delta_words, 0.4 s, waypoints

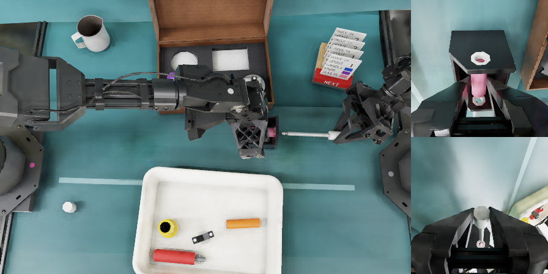R 272 747 234, -51 76 -41, -7 -51 -86, 17. L 99 747 247, 29 96 3, 2 -4 100, 18. Camera 792, -2 95 30, 100 2 0

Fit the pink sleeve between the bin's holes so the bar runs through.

R left 2 up 2 away 5 tipaway 1 close 17 L right 3 up 11 away 2 ccw 1 tipright 1 close 18
